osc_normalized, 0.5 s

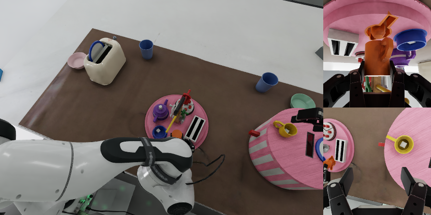R 483 -342 349, 22 25 -94, 7 -97 -24, 76. L 382 19 103, 74 24 -63, -30 95 0, 46. Camera 151 -4 859, 40 16 -90, 36 -93 -1

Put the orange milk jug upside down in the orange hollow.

[0.009, 0.000, -0.002, 0.002, 0.004, 0.001, -0.74, 0.043, 0.013, -0.054, 0.000, 0.000, 0.000, 0.86]
